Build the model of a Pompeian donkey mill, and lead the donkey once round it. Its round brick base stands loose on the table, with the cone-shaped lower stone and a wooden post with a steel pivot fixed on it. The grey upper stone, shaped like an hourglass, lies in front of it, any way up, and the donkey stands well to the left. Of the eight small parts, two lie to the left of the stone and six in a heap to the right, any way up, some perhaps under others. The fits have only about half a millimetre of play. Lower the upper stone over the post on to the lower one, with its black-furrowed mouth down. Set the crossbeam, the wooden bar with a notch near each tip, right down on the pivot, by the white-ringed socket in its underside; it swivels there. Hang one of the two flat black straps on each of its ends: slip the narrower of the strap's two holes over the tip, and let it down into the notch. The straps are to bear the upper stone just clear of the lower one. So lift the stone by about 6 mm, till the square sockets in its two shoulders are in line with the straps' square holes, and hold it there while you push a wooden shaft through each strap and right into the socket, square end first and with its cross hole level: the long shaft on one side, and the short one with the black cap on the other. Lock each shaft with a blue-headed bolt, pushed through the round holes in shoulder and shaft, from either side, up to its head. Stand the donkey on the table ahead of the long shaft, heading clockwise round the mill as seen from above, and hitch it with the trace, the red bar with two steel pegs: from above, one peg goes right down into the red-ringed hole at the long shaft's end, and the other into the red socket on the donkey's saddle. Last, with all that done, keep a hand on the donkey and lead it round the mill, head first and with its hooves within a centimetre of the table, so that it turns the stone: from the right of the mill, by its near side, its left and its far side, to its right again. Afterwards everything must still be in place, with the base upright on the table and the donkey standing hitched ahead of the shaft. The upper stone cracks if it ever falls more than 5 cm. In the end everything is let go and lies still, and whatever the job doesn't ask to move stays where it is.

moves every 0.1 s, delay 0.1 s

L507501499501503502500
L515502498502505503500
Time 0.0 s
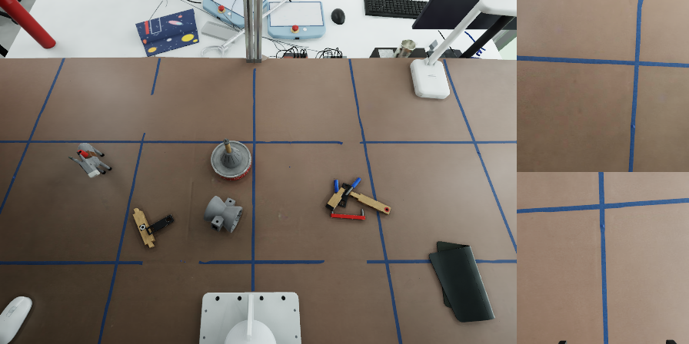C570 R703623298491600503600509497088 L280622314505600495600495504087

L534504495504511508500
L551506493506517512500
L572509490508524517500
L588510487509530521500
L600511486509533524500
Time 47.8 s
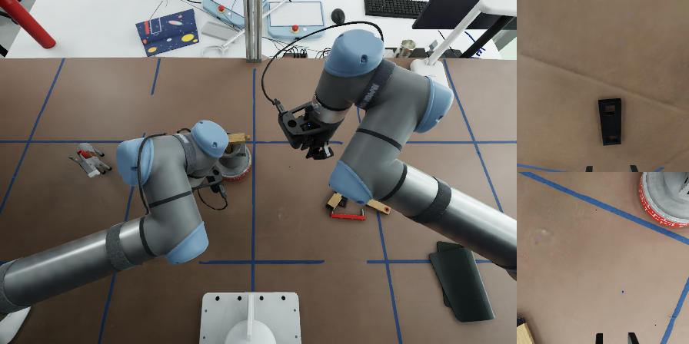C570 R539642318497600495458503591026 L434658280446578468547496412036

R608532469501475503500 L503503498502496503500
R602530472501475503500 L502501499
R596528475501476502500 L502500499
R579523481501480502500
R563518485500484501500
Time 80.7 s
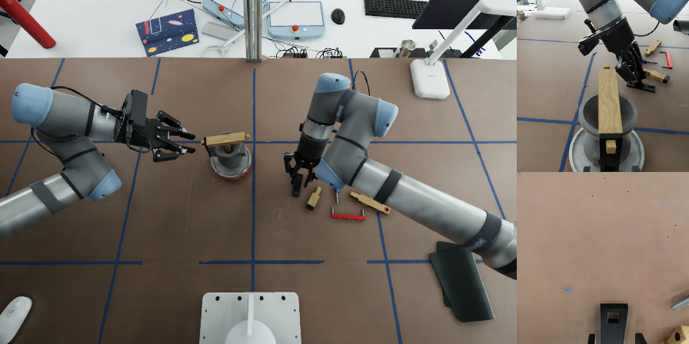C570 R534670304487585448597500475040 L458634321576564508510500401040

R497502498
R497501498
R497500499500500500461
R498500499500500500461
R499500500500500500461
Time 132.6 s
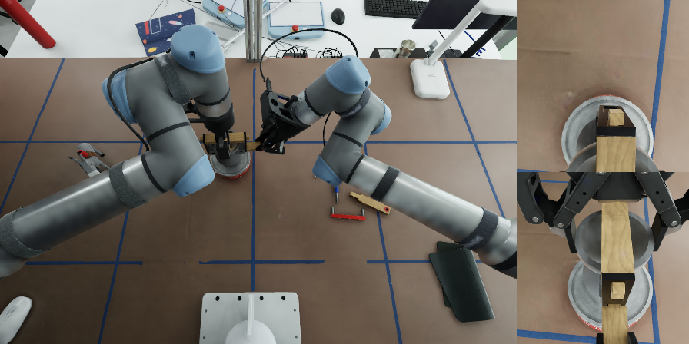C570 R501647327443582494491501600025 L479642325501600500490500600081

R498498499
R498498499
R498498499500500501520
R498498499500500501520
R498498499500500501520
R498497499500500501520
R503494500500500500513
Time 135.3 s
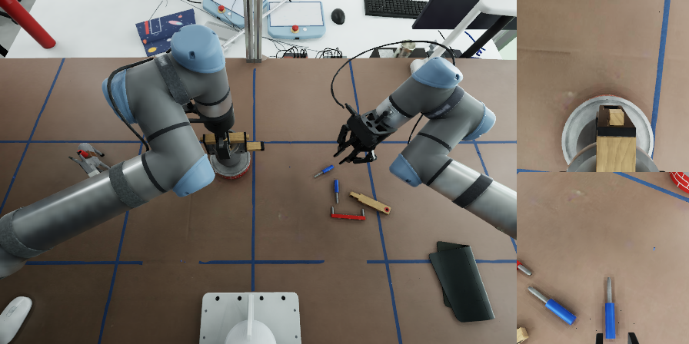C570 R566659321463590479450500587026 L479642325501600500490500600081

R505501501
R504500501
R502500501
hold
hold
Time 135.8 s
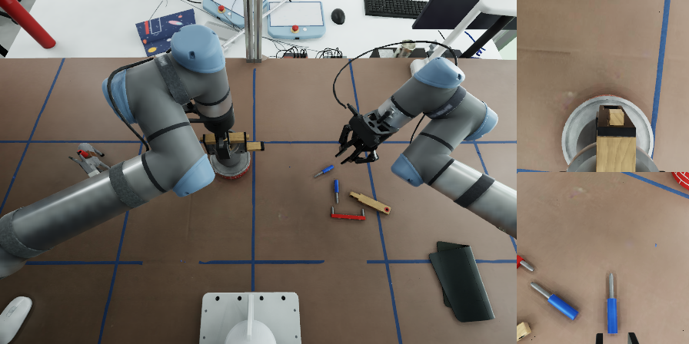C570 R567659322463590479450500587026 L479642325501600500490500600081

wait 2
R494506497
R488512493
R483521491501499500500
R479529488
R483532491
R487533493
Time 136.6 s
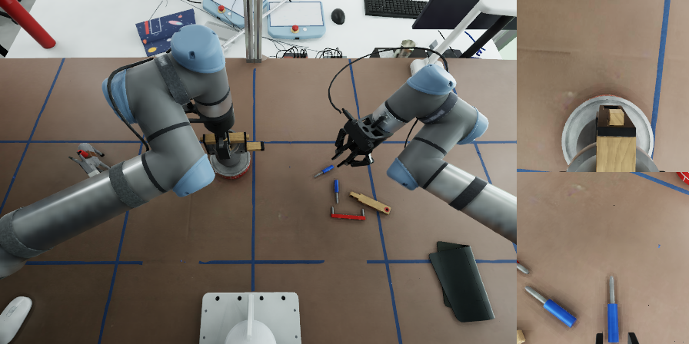C570 R564663320463591479450500587026 L479642325501600500490500600081

R492527496
R495521497
R496513498
R497508498
R497504499
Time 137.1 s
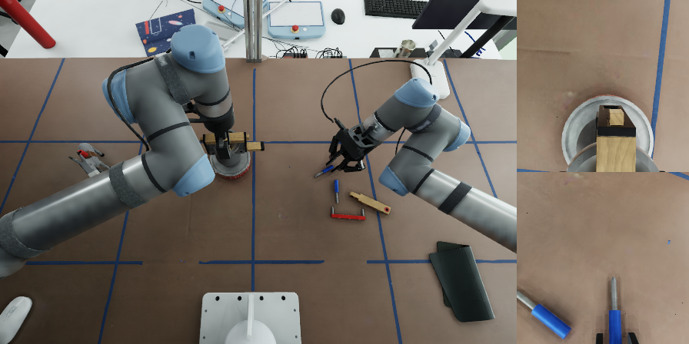C570 R563671319463591479450500587026 L479642325501600500490500600081

R497502499
R497501499500500500474
R498500499500500500474
R498500499500500500474
R498500499
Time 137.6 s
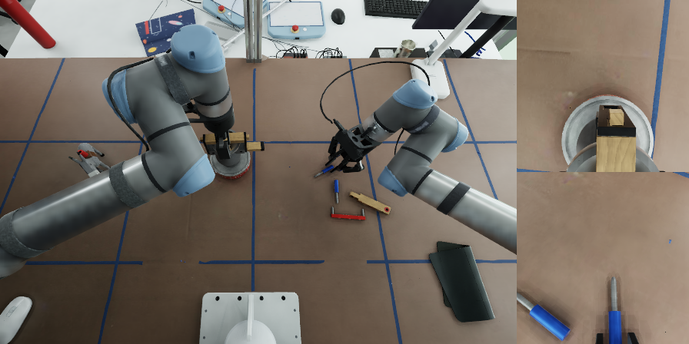C570 R562671319463591479450500587019 L479642325501600500490500600081

R499500499500500500489
R499500499500499500489
R499500499500499500489
hold
hold
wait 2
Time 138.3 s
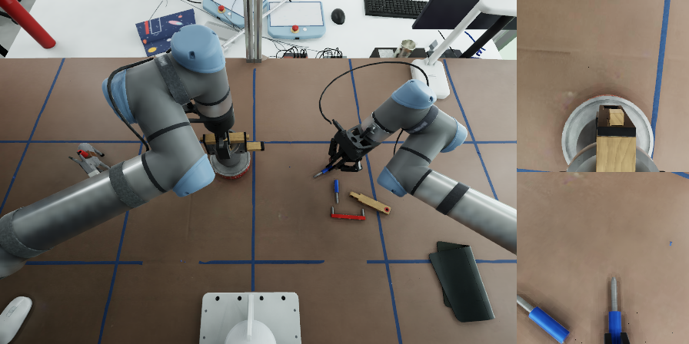C570 R562671319464591479449500586012 L479642325501600500490500600081

hold
R501495500
R501489500
R497478499499504500490
R493469498499508500490
R480462494497521500490
R466459490495533501490
R447462484492550503490
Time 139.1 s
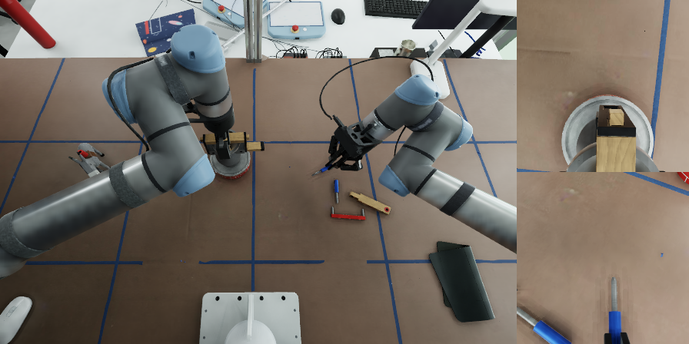C570 R559665318462591481456501590012 L479642325501600500490500600081

R430467478489562505490
R418471474485572508490
R410474472482578512490
R404474470478582516490
R399474468475586521490
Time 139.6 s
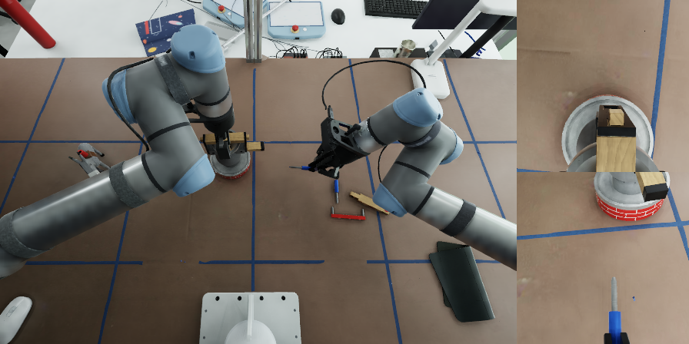C570 R540656312452588497512510599012 L479642325501600500490500600081

R395473466472588526490
R391471465469590531490
R392472467468586535490
R393472470468582537490
R406477479472570535490
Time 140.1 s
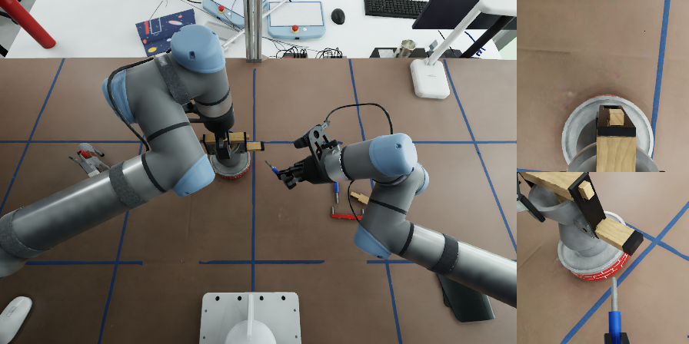C570 R515651304442579519569536563012 L479642325501600500490500600081

R419482488476558531490
R439489499482541524490
R460497508489525515490
R477501511494513508490
R487503512497507504490
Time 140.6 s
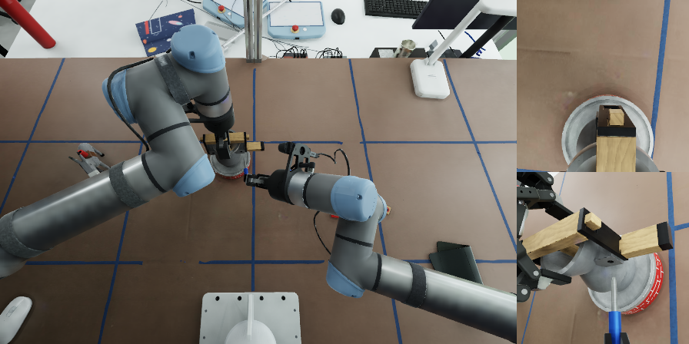C570 R492646301436568536575565510012 L479642325501600500490500600081

R493503509499503502490
R497502507
R499501505
R501500504
R502500504
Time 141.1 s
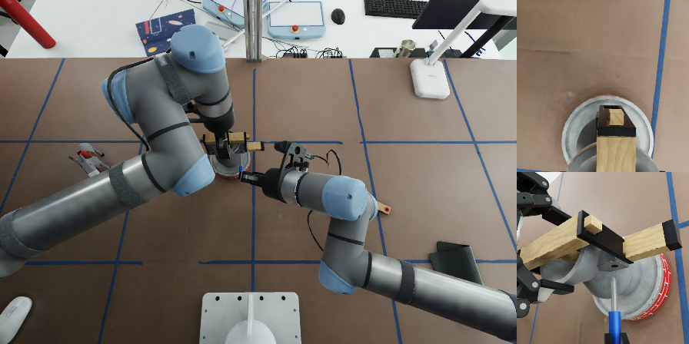C570 R489647303436567538574567506012 L479642325501600500490500600081

R502500503
R501500502
hold
hold
hold
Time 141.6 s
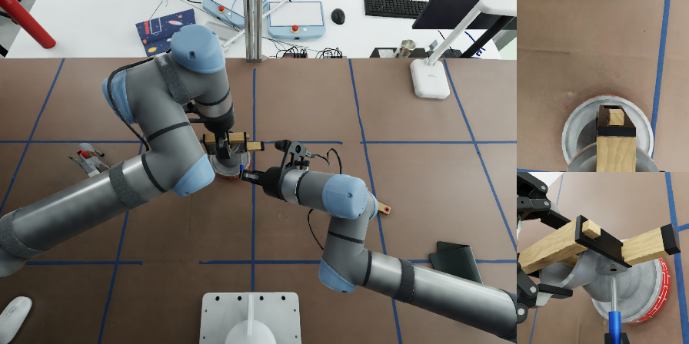C570 R490647304436567538574567506012 L479642325501600500490500600081

hold
R500500501
R500500502
R500500503
R500500503
R499500503
R499500503
R499500503
R499500503
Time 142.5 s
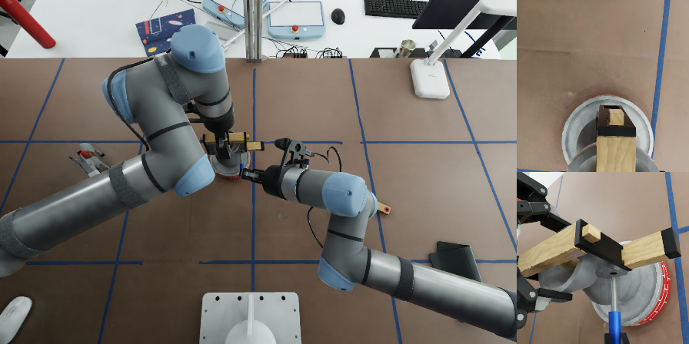C570 R490647305436567538574567506012 L479642325501600500490500600081

R500500502
R500500502
R500500503
R500500503
R499500503
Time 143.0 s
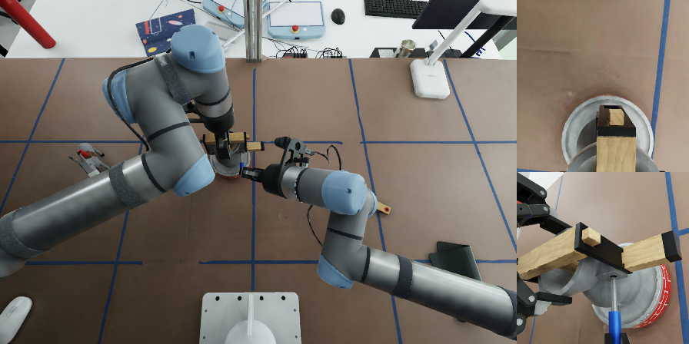C570 R490647306436567538574567506012 L479642325501600500490500600081

R499500503
R499500503
R500500503
R500500502
R500500503
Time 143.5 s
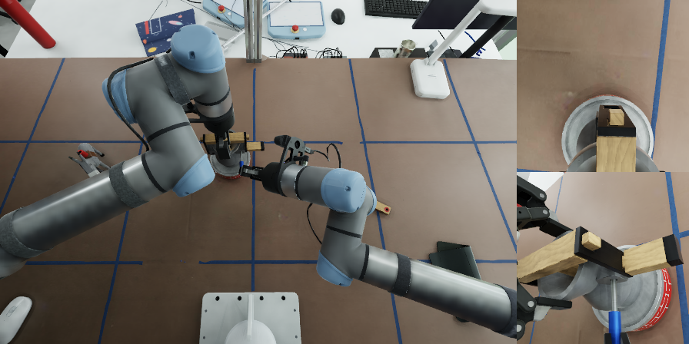C570 R490647307436567538574567506012 L479642325501600500490500600081

R500500503
R499500503
R499500504
R499500503
R500500503
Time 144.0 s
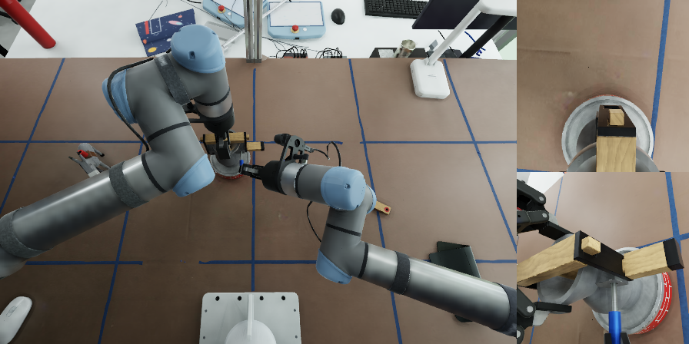C570 R490647308436567538574567506012 L479642325501600500490500600081

R500500503
R500500503
R500500504
R499500504
R499500504
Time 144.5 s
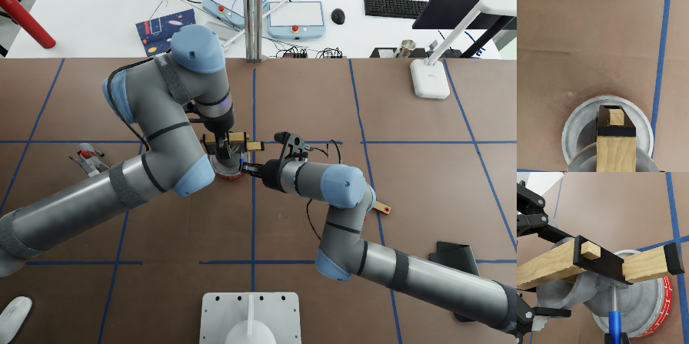C570 R489647309436567538574567506012 L479642325501600500490500600081

R499500504
R500500503
R500500503
R500500503
R500500503
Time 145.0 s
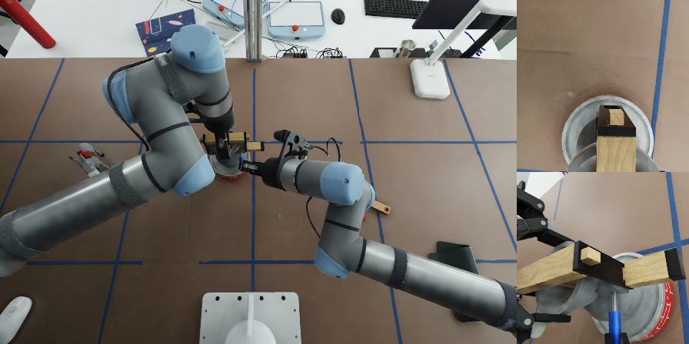C570 R489647310436567538574567506012 L479642325501600500490500600081

R499500504
R499500504
R499500504
R500500503
R500500503
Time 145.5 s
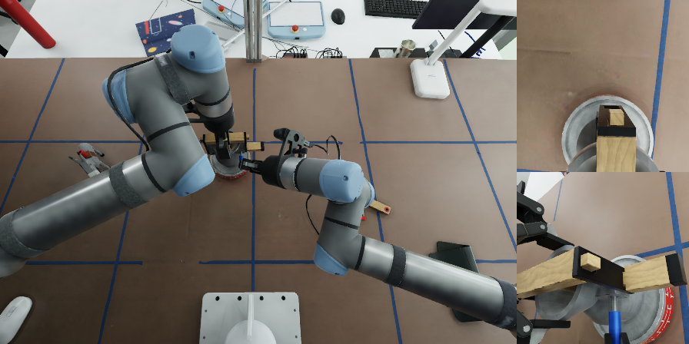C570 R489647312436567538574567506012 L479642325501600500490500600081

R500500503
R500500504
R499500504
R499500504
R499500503
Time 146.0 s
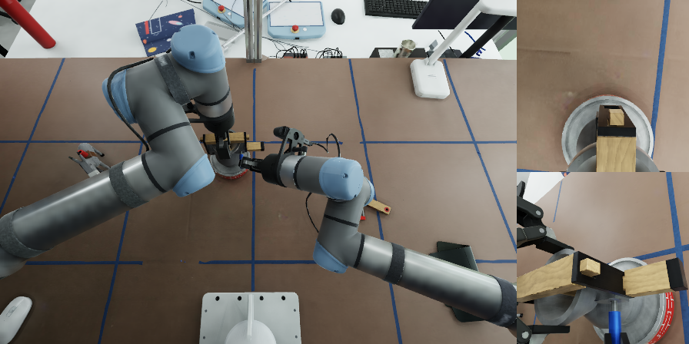C570 R489647313436567538574567506012 L479642325501600500490500600081

R500500503
R500500503
R500500504
R500500504
R499500504
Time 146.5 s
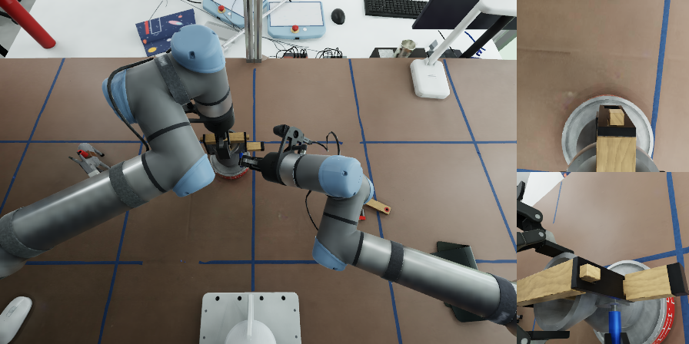C570 R489647314436567538574567506012 L479642325501600500490500600081

R499500504
R499500504
R500500503
R500500503
R500500502
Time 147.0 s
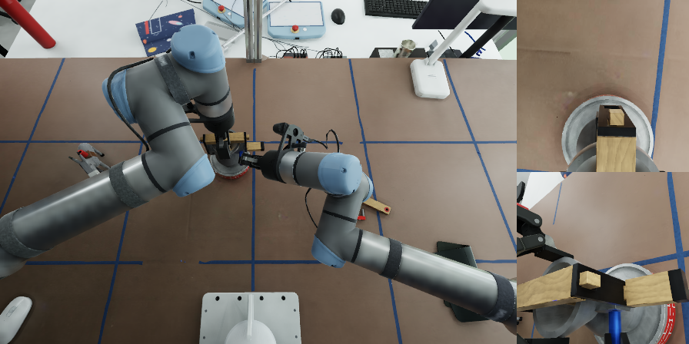C570 R489647315436567538574567506012 L479642325501600500490500600081

hold
hold
hold
hold
R500500501500501500518
R500500501500501500518
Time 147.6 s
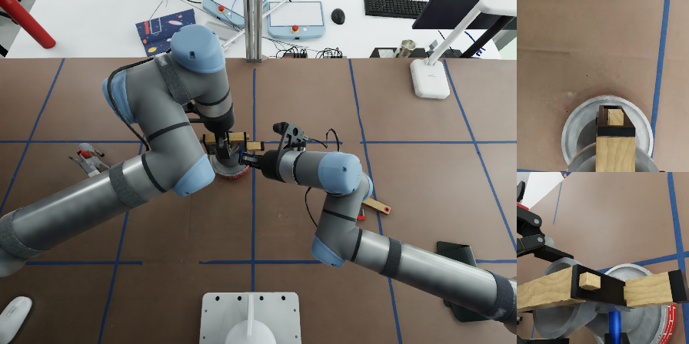C570 R489647315436567538574567506012 L479642325501600500490500600081

R500500501500501500518
R501500500500501500518
R504496495500500500509
R508492490
R520487482501499499509 L500500499500497500490
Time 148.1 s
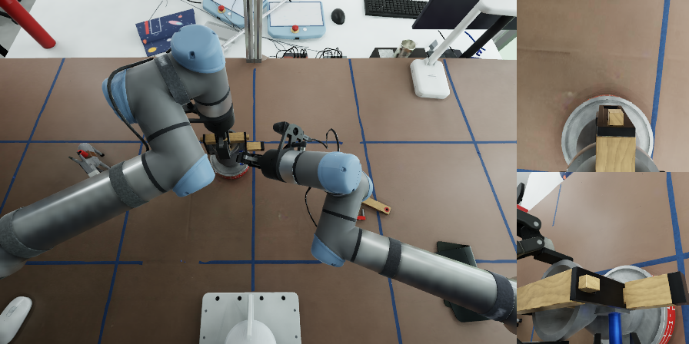C570 R489647316436567538574567506030 L479642325501600500490500600081

R531485475502497498509 L500500500500495500490
R548487469504494496509 L500500500501484500490
R562491467507490494509 L500500499501474499490
R578499467510486491500 L500499499501459499490
R589505468513483489500 L500500499501447498490
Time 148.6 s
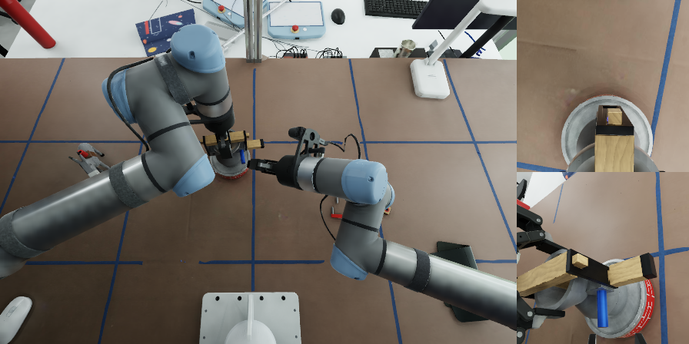C570 R500643309437567538575565511039 L479641325501600501479499598081

R597510469515480488500 L500500499501439498490
R601513470516478487500 L500501499501434498490
R604514471517478487500 L500501499501433499490
R605515472517477487500 L500501499501432499490
R606516472517477487500 L500501499501432499490
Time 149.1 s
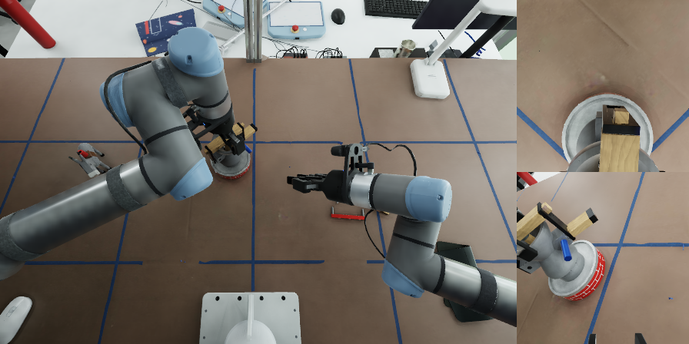C570 R529647300438570536578551536039 L479641325502600503426499567081

R606516472517477487500 L499501499501432499490
R606516472517476487500 L499501499501432499490
R606516472516476487500 L499501499501432500490
R606516472516476487500 L499501499501432500490
R607517472516476487500 L500500499501432500490
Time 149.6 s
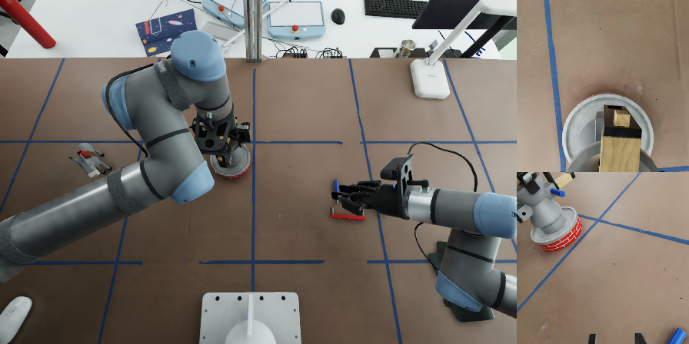C570 R561652292439572533572532562039 L479642325500600504400500502081

R608517472516476487500 L501499500501432500490
R608517472516476487500 L501500500500431500490
R600516474515477488500 L501500500500431500490
R593515476514479489500 L501501500500431500490
R575512480511483491500 L501500500500432500490
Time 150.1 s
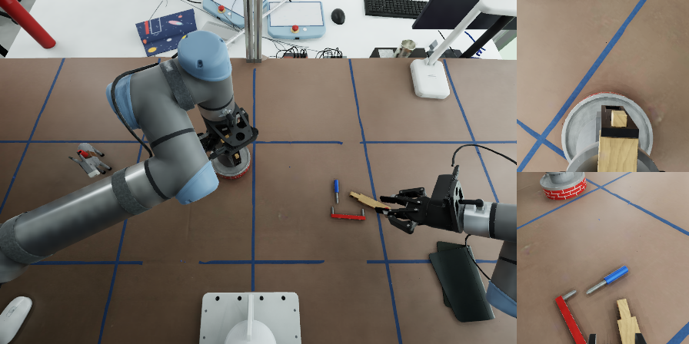C570 R592657284441575531557512581039 L479641325497600503424500435081

R559509484509487493500 L500500500500432500490
R540506489506491496500 L500500500500436500490
R524503493503495497500 L499500501500440500490
R514502496502497499500 L499499502500451500490
R507501498 L499499502500461500490
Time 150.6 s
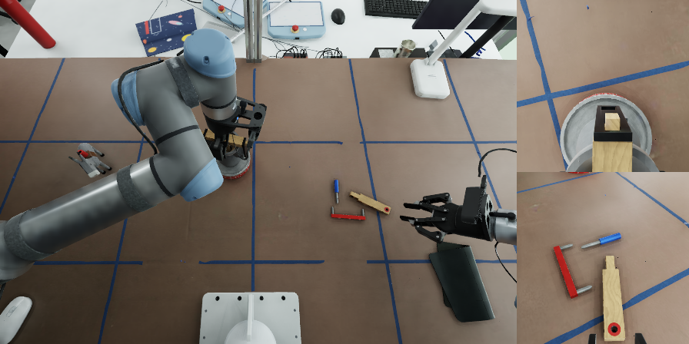C570 R608659280442576530546501589039 L479642324496600500482500402081

R504500498 L500499502500474500490
R503500499 L500499501500485500490
R502500499 L500499501500492500490
L499499501500496500490
hold
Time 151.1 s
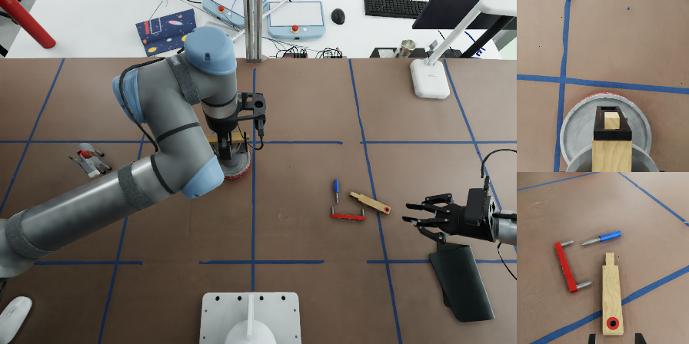C570 R610660280442576530545500589039 L479642324496600499508499400081

L499500502
hold
hold
hold
hold
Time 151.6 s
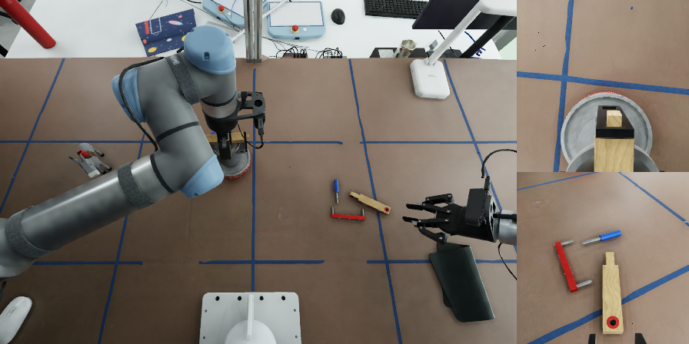C570 R610660280442576530545500589039 L479642325496600499510499401081

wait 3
R491502505
R483505509
R467509517500500499500
R455514524
R457519523
R461523521
R473526514
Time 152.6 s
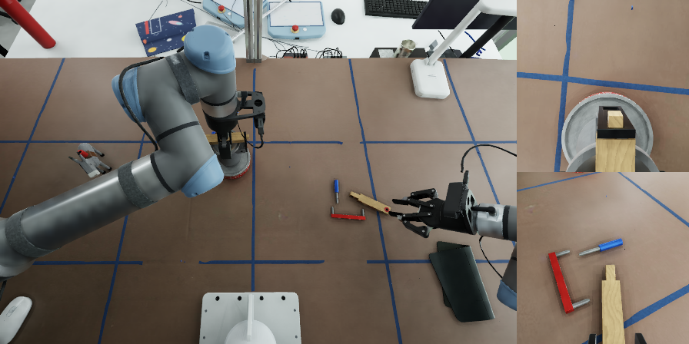C570 R601663285442576530546500589039 L479642325496600499510500400081

R483528508
R491523504
R495518502
R497511500
R498506500
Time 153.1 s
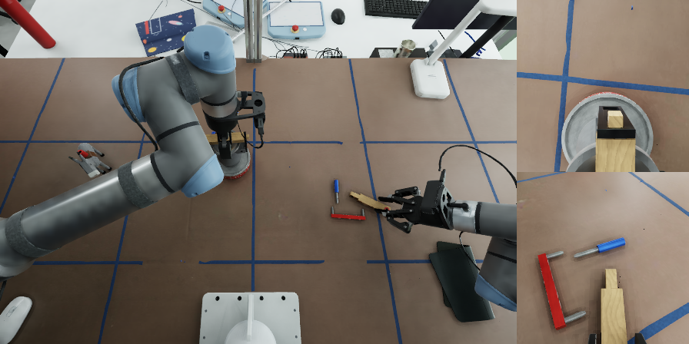C570 R596670287443576530546500589039 L479642325496600499510500400081

R499503500
hold
R499501499500499500461
R499500499500499500461
R499500499500499500461
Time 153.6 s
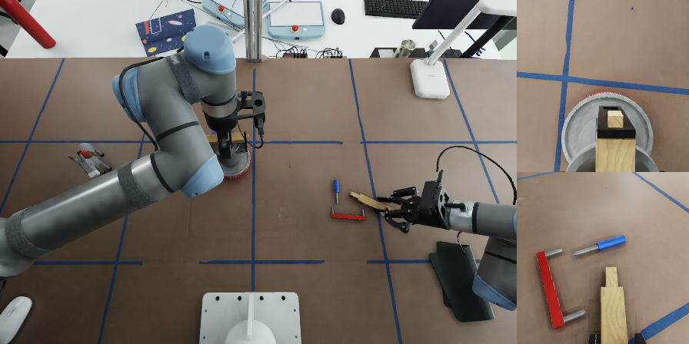C570 R596671287443576530546500589039 L479642325496600499510499400081

hold
R500500500500500500475
R500500500500500500475
R500500500500500500475
hold
R500495500
R500490500
R496479503
R493469506500499499490
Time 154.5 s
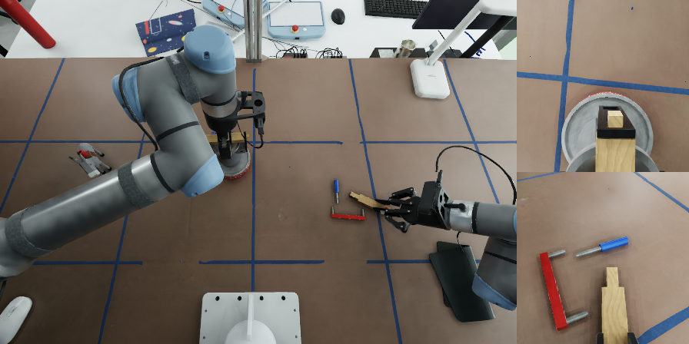C570 R595670287442576529545500589025 L479642325496600499510499400081

R478464514500495499490
R465461522500492499490
R445465533499488499490
R428469542499485499490
R416473549499482499490
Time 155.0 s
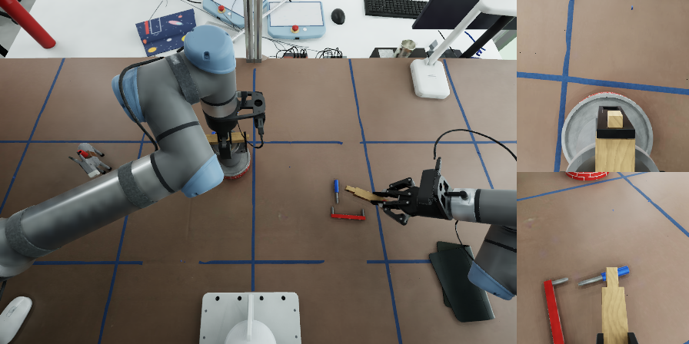C570 R587661292441577525539500592025 L479642325496600499510499400081

R409476554500480500490
R406478556500480500490
R405479557500479500490
R404479558500479501490
R403480558500479501490
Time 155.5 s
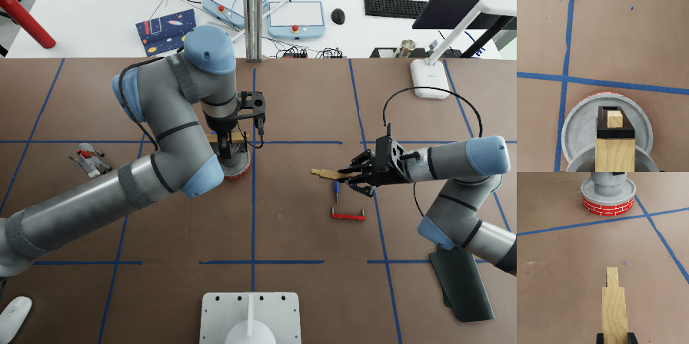C570 R560654307438577512520500598025 L479642325496600499510499400081

R405480556500480501490
R407481554500481502490
R415483545500484502490
R423485538500486502490
R438489526500490501490
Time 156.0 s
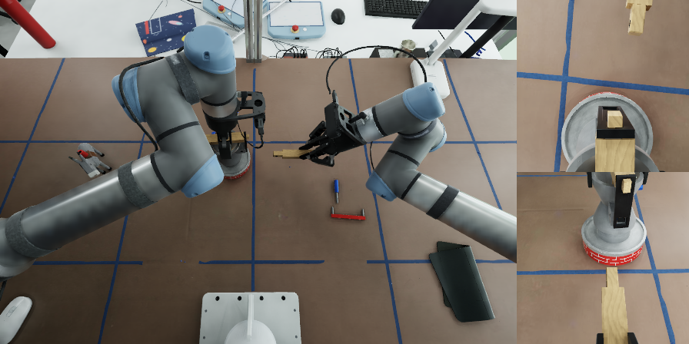C570 R531649323435576499499501600025 L479642325496600499510499400081

R451492517500494500490
R465495509500497500490
R475497505
R484499501
R490500500
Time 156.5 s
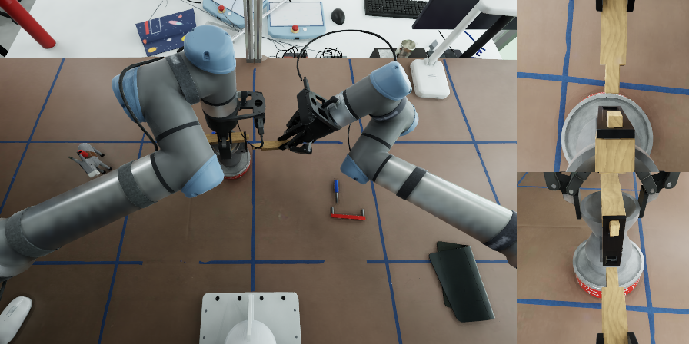C570 R517647328435576495492501600025 L479642325496600499510499400081

R495501500
R498501500
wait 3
R498500500
R497500500
R496499500500500499490
R496499500
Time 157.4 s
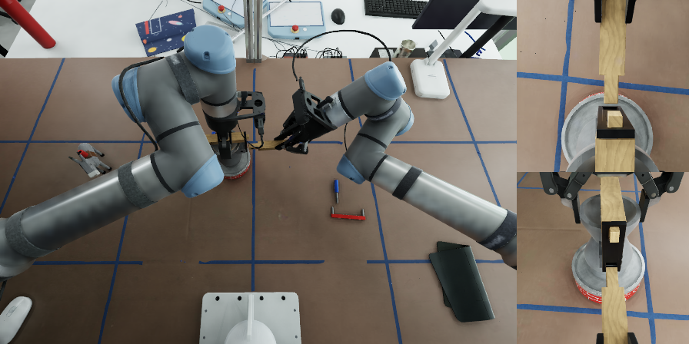C570 R515647328435576494492501600025 L479642325496600499510499400081

R496499500
R496498499
R496498499
R496498499
R496498499
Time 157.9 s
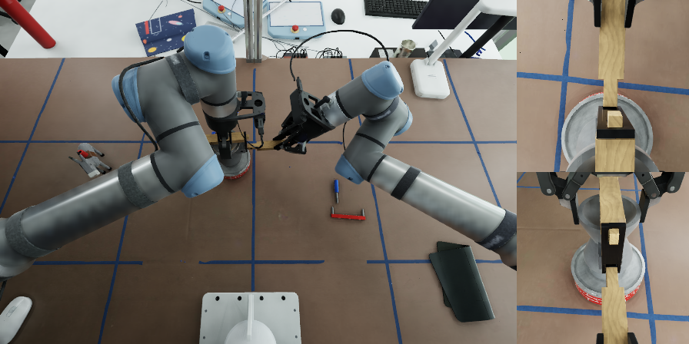C570 R514647328436577494493501600025 L479642325496600499510499400081

R496498499
R496498499
R496498499
R496497499
R495496499
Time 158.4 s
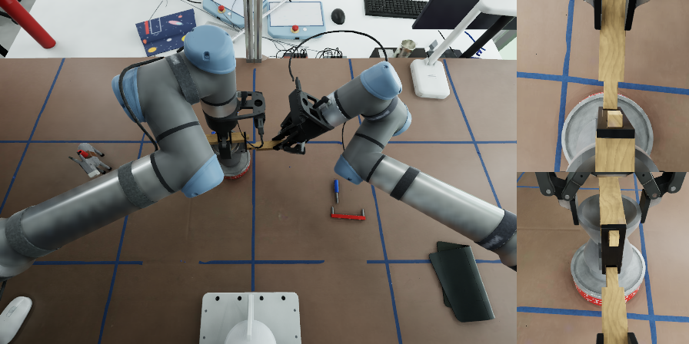C570 R514647328436577495493501600025 L479642325496600499510500400081

R495497498
R495497498
R495498498
R495498499
R495498499
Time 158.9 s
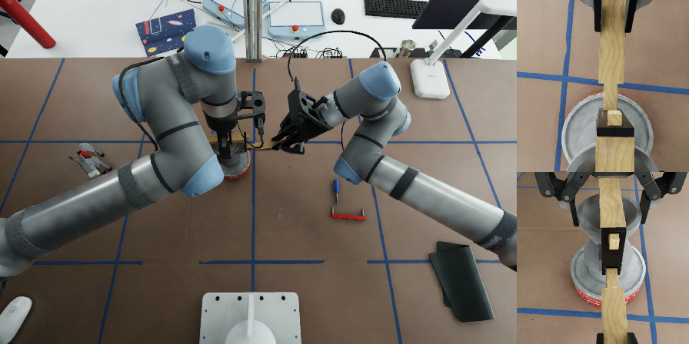C570 R513647328436577495493501600025 L479642325496600499510500400081

R500500500
hold
hold
hold
hold
hold
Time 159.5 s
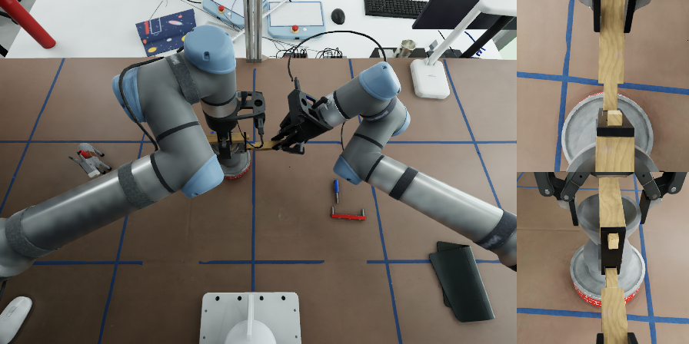C570 R513647328436577495493501600025 L479642325496600499510500400081

R501499500
R502499500
R504499500
R506499500
R505499501
R505499501
R504499502
R503499502
R503499502
